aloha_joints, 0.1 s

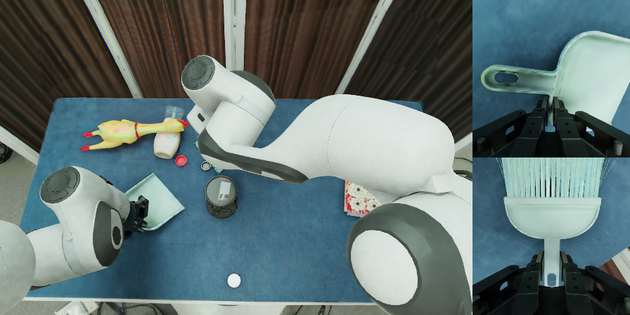R joints -9 47 40 -96 -58 125 -116, 647 -15 70, 19 -23 -95, 77 64 0, 19. L joints 14 5 -17 -160 -20 164 -85, 365 231 37, -2 -12 -99, 84 -54 5, 6. Camera 221 -31 873, 38 3 -93, 4 -100 -1
[0.248, 0.095, -0.293, -2.799, -0.348, 2.863, -1.488, 0.07, -0.161, 0.818, 0.698, -1.674, -1.015, 2.183, -2.028, 0.23]

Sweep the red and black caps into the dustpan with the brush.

[0.248, 0.095, -0.293, -2.799, -0.348, 2.863, -1.488, 0.00, -0.147, 0.842, 0.701, -1.649, -1.030, 2.191, -2.097, 0.00]
